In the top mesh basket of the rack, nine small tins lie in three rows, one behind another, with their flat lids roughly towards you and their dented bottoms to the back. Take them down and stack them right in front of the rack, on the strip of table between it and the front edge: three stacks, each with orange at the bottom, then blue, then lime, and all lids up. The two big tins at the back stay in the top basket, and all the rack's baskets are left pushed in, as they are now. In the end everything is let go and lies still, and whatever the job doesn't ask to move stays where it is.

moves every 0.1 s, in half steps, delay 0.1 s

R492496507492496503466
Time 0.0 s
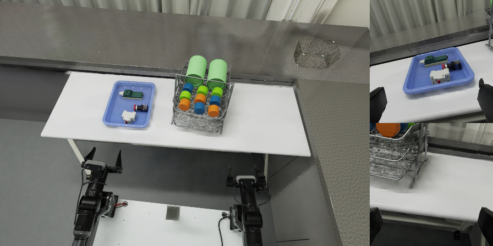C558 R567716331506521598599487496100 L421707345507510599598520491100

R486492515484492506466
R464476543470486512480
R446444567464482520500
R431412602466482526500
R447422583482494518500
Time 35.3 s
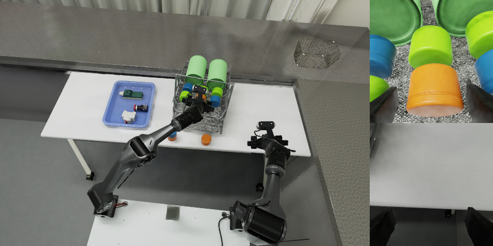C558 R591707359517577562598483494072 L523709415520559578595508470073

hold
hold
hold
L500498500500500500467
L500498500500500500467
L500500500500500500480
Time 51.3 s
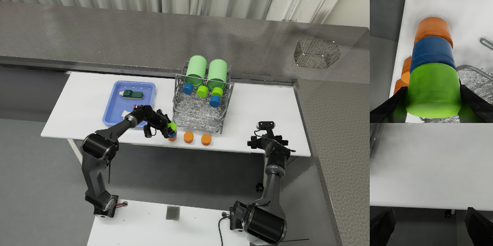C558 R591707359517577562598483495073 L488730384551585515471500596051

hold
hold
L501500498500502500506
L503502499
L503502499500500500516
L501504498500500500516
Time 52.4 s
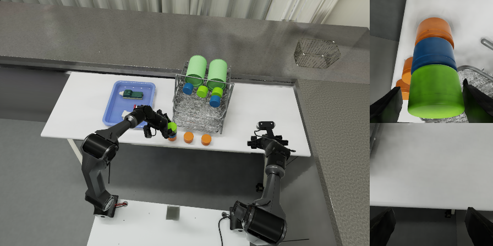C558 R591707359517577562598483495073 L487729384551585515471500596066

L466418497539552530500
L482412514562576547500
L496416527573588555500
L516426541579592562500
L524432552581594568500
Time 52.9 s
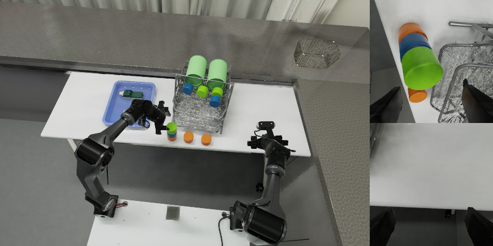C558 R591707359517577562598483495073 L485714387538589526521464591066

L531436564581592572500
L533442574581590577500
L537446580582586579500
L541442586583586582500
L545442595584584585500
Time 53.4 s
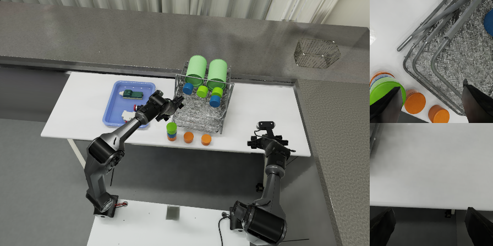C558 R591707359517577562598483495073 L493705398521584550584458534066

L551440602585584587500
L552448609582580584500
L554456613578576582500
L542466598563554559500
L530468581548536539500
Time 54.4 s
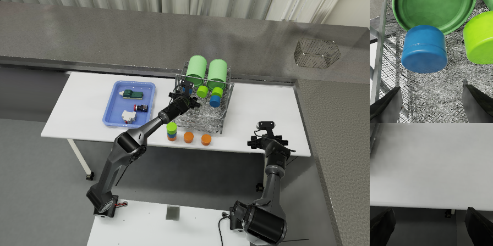C558 R591707359517577562598483495073 L506709420516565574594513468066

L497436521521504501500
L496444518520504501500
L495458511513502500500
L495472506509502500500
L497484501
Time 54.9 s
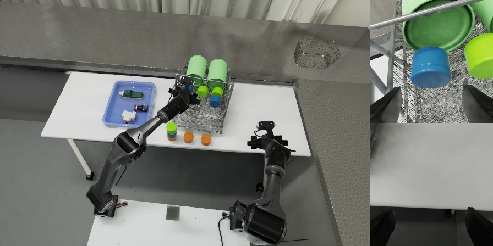C558 R591707359517577562598483495073 L506702423517559579593517467066

L500494500
hold
L499504497
hold
hold
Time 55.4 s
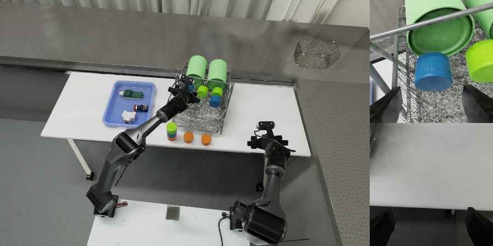C558 R591707359517577562598483495073 L506701423518558580593517467066

hold
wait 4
L504514520500498500500
L508528539
L509538551
L507550554
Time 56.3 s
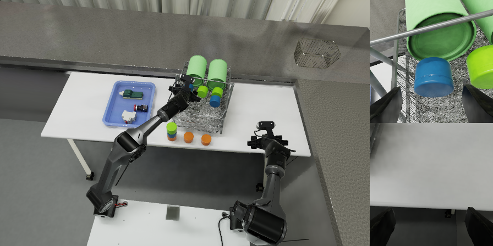C558 R591707359517577562598483495073 L507703428518557581593516468066

L507544541
L504532529
L502520514
L501510507
L499506502
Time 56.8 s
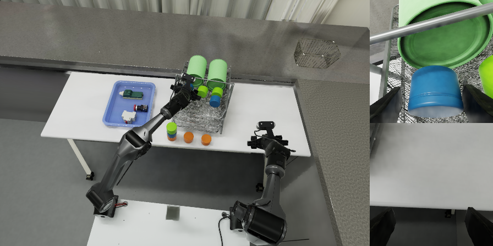C558 R591707359517577562598483495073 L508708433518557580593517467066

L500504500
L498506499
L498506499
L500506500
L500504500
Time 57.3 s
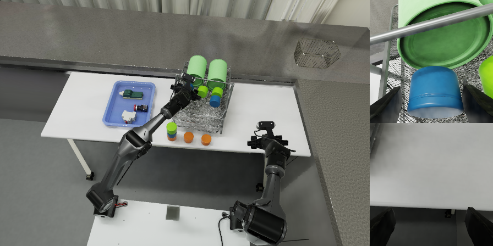C558 R591707359517577562598483495073 L508709433517558580593517467066

hold
hold
hold
hold
L500500500500498500475
L499500502500498500475
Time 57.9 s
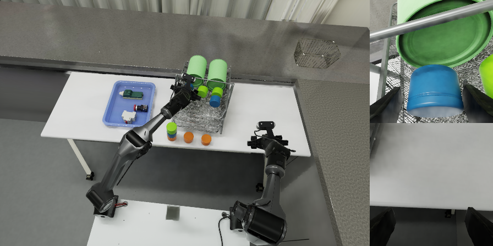C558 R591707359517577562598483495073 L508709433517558579593517467055

L500500500500498500486
L500500500500500500490
L500500500500500500490
L500500500500500500491
L497486488
L493470477
L488456443499514526490
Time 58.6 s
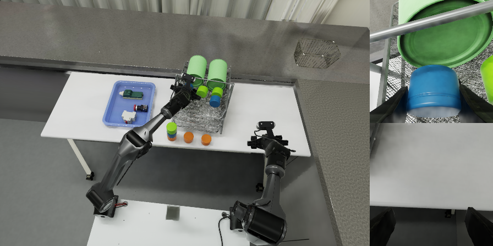C558 R591707359517577562598483495073 L507709433516559579593517468051

L484442413501528549490
L490446387502550579490
L499458373501566594490
L503482370499574604490
L501502374496578605490
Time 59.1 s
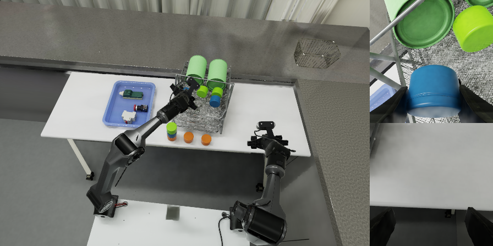C558 R591707359517577562598483495073 L504699412512566574560555442051

L500520380494580606490
L499534386492580605490
L501554396488582603490
L503570406485584601490
L503592424483588600490
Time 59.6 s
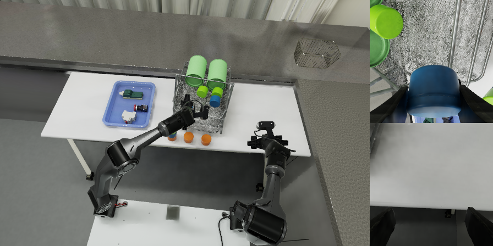C558 R591707359517577562598483495073 L506703390505575565475564428051

L504608436481588600490
L506626454482586598490
L508642466482584598490
L504642482485572586490
L501632494488562576490
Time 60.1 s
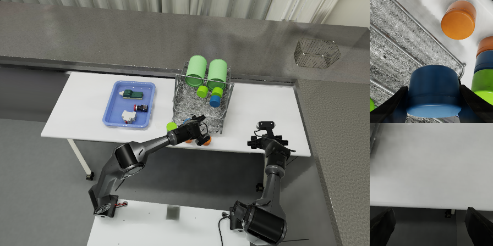C558 R591707359517577562598483495073 L510722382496582558411523460051

L496608498492542554490
L494590499495526538490
L491568496498512523490
L488554492498504517490
L485542490498502514490
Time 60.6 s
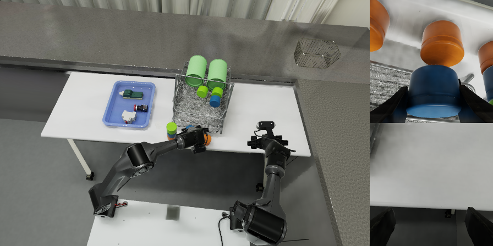C558 R591707359517577562598483495073 L511735384492581558402505479051

L483532490496498513490
L481528489496498513490
L480526490496498513490
L481526489496498513490
L481526489496498513490
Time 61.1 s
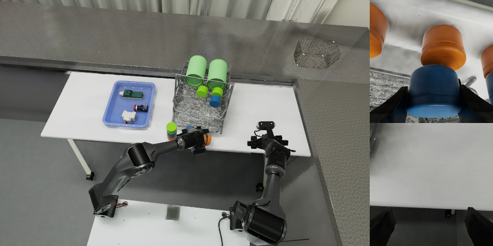C558 R591707359517577562598483495073 L512737384492581558402505480051

L483522490497498512490
L486514493498498508490
L488506497499498506490
L494502499
hold
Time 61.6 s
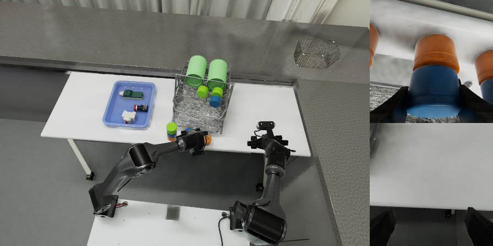C558 R591707359517577562598483495073 L510739382488582556402500480051

hold
hold
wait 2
L500498500501500498506
L500500500
L502500501501500498524
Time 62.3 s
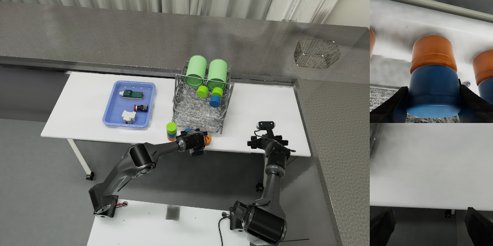C558 R591707359517577562598483495073 L509740382488582557402500480051

L500502500501500498524
L501502498500500500514
L502500496
R485498508 L504486482
R471496519502498501500 L507472468499500497500
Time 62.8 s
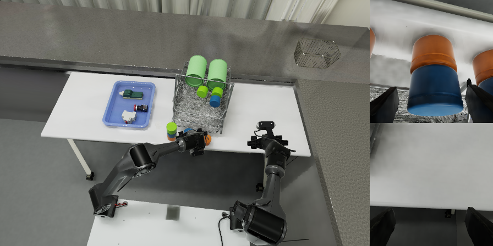C558 R591707359517577561598483494073 L510740382488581557402499480073

R438488541 L486446451494478471500
R414482559505498503500 L464422441489456444500
R393476575508502502500 L430420451485430420500
R382472583511504501500 L411430468482414409500
R375468589514508498500 L392446488477402405500
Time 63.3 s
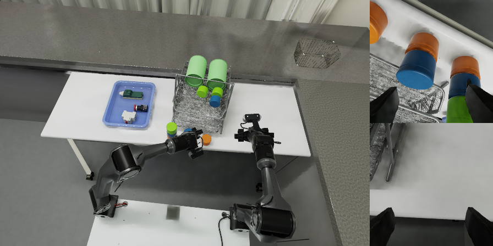C558 R572704371514576563599485496073 L500725371499586550418528451073

R375468589517510497500 L386456496474398406500
R378468592523514493500 L388460502477396405500
R382466594527518491500 L392462503479396406500
R400470598530522488500 L394462509482396405500
R417472598533522487500 L395462511482394405500
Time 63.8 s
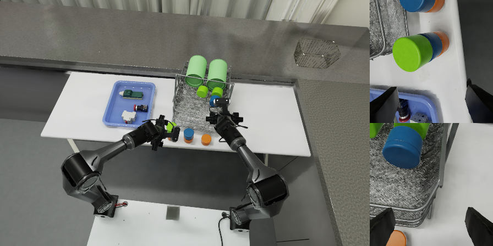C558 R543702391520568570598485487073 L472715371517587545497547412073

R459482580526516488500 L399462516485396406500
R497486561521512488500 L401460521489396408500
R521476530514510489500 L426468524492416425500
R524464514513506491500 L449476527496434440500
R523454502511504490500 L482488529499460460500
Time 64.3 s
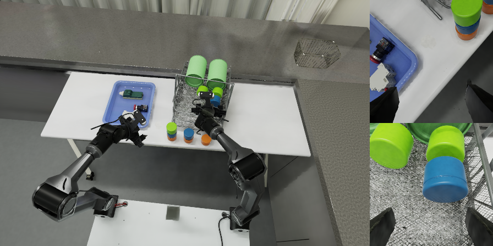C558 R535707403525563573597485479073 L450707370527581553568523430073

R524452501511504490500 L500496527501478474500
R524452501511504490500 L510500529504488482500
R525454499511504490500 L511500528504492487500
R523460498509504491500 L513500528504492487500
R518468495507504495500 L513500528504492487500
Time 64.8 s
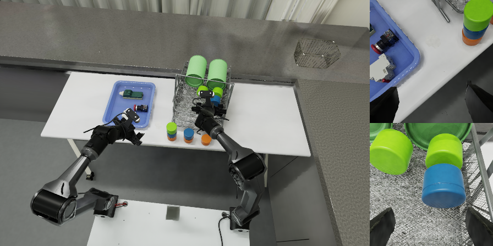C558 R536704404527560576596483479073 L449706370528579554574519435073

R513480495504502495500 L510500525503494488500
R505490498 L507504519503496493500
L504504511
R501504498 L502502505
R500504500
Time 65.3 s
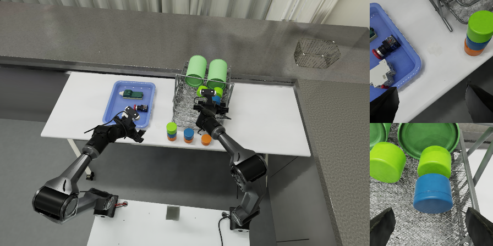C558 R538701404528557577596482478073 L450706373530577557577516438073

R500504500
R500504500
R500504500
R500504500
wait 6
R507516517
R514532536
R517540548
R512540553
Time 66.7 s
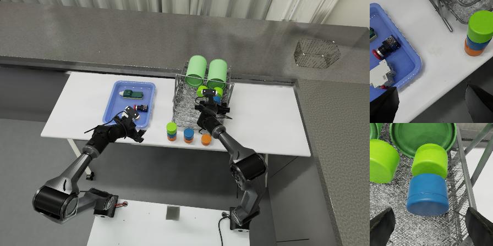C558 R541705407531558575595480477073 L450706373530577557576516437073

R503524544
R501512536
R495500524
R493494514
R491490509
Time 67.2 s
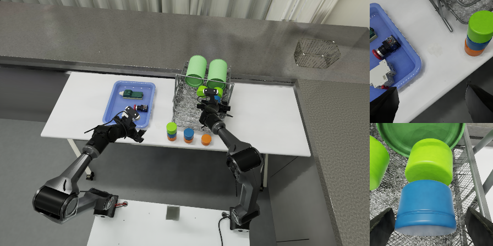C558 R543710412530559575595480477073 L450707373530577557576516437073

R492490507
R492490507
R492490507
R493492505
R496496505
hold
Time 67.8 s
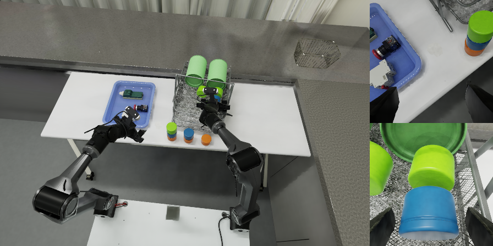C558 R542709413529558576596481478073 L450707373530577557576516437073

hold
hold
hold
R500500500499500502467
R501500498499500502467
R499502497500500500480
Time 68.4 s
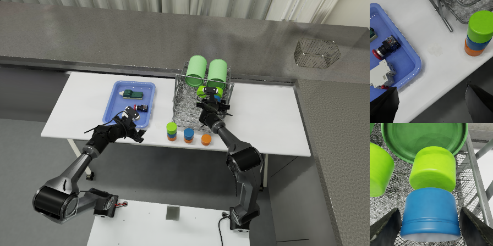C558 R542709413529558576596482477051 L450707373530577557576516437073

R499500497498500499490
R499500497498500499490
R501500498498500499490
R497486488
R496472476
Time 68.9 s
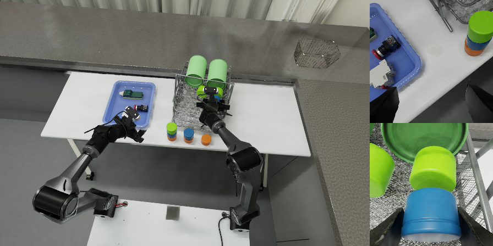C558 R542709413528558576596483478051 L450707373530577557576516437073

R489458450491482478490
R483448430483464456490
R476458415472442433490
R475474413467430422490
R477494414462424413490
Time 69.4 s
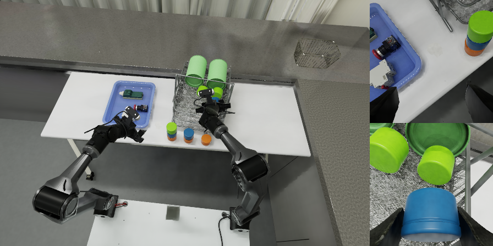C558 R539700401525560576589455506051 L450707373530577557576516437073

R477506418462420413490
R477520423460418412490
R477532427459416414490
R478546434458414416490
R480558439458414417490
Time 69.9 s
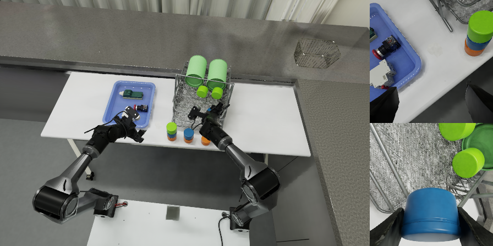C558 R536701386519567572530426561051 L450707373530577557576516437073

R483572447458412417490
R486580455459410418490
R488590465459408420490
R487596476459406423490
R488604488461406424490
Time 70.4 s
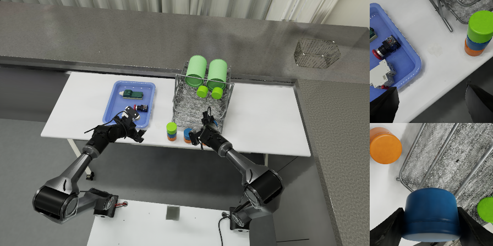C558 R534713378516576563450451572051 L450707373530577557576516437073

R491616496463408425490
R496614505468420433490
R502608510472432442490
R505594509480454459490
R507582503486470473490
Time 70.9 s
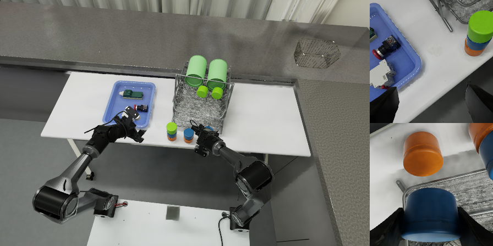C558 R533730379517580557408492538051 L450707373530577557576516437073

R507566499490484484490
R507554495494492490490
R508540493494498495490
R509532491493502497490
R510528489493504497490
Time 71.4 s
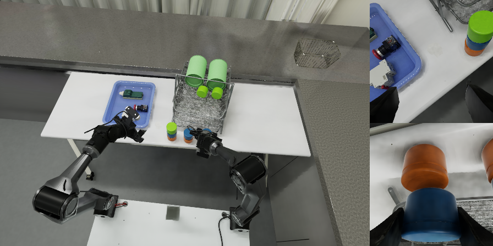C558 R532736381515580558405496530051 L450707373530577557576516437073

R510526489493504497490
R510526489493502497490
R510524489492502494490
R510520489494502495490
R506512492
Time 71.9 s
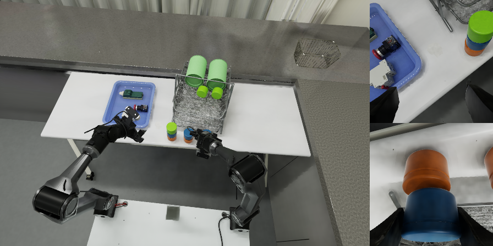C558 R533739380517581556405498530051 L450707373530577557576516437073

R505508494
R504504495
R504502497
hold
hold
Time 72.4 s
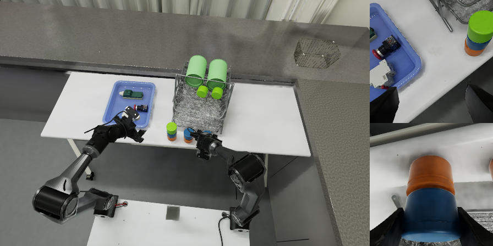C558 R534739379518581555405500531051 L450707373530577557576516437073

hold
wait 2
R500502500500500500505
R502504501
R502504501500500500523
R500504500500500500523
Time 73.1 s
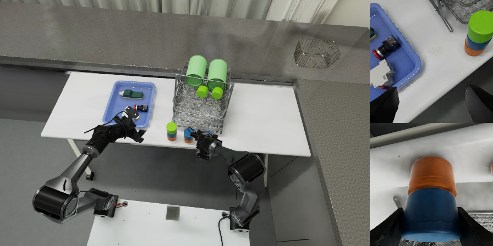C558 R534740379518581555405500532059 L450707373530577557576516437073

R500502500500498500514
R498500499
R494488486
R491474473
R486444469509524518500
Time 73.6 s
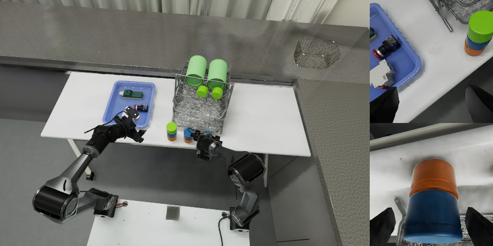C558 R534740378519582555405500532072 L450707373530577557576516437073

R483418470518548537500
R481408489526574557500
R478406509533588569500
R475408530536592577500
R474410541539594581500
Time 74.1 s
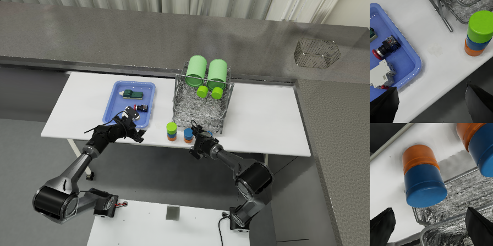C558 R530725376519578559435465567072 L450707373530577557576516437073

R472412549540592583500
R472414553542590584500
R471422559542588587500
R471428564543586585500
R473430569543584585500
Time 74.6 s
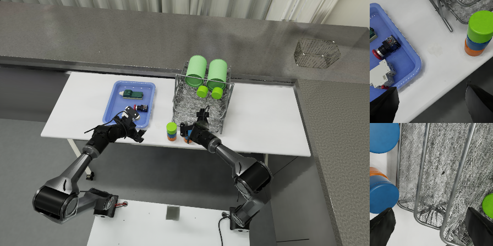C558 R526711385520571567515430570072 L450707373530577557576516437073

R476430573545582586500
R479434576550582586500
R482438580551582587500
R488444585554580586500
R492450590554580586500
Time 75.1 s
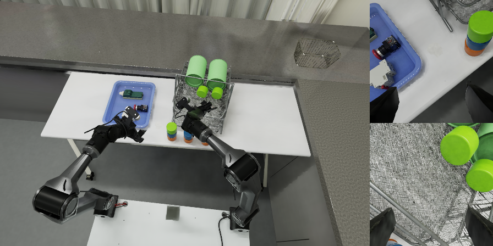C558 R521704399526563573582445519072 L450707373530577557576516437073

R504458593554574581500
R512464595552570576500
R518470582541548553500
R521472568533530533500
R515464543522512515500
